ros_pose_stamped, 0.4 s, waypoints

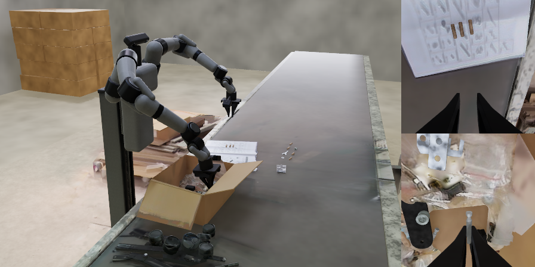R 445 -255 65, 17 7 -98, 98 -10 16, 5. L 350 392 176, 0 0 -100, -100 -2 0, 18. Camera 903 -1660 839, -32 89 -34, 94 34 0
right_pose: {position: {x: 0.4450, y: -0.2546, z: 0.0649}, orientation: {x: 0.735, y: 0.671, z: 0.084, w: 0.032}}
right_gripper: {position: 0.0048}
left_pose: {position: {x: 0.3499, y: 0.3920, z: 0.1755}, orientation: {x: 0.713, y: -0.701, z: -0.001, w: 0.001}}
left_gripper: {position: 0.0180}

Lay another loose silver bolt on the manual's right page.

right_pose: {position: {x: 0.4338, y: -0.1405, z: 0.1724}, orientation: {x: 0.755, y: 0.652, z: 0.068, w: 0.015}}
right_gripper: {position: 0.0000}
left_pose: {position: {x: 0.3502, y: 0.3920, z: 0.1756}, orientation: {x: 0.714, y: -0.700, z: -0.001, w: 0.000}}
left_gripper: {position: 0.0193}
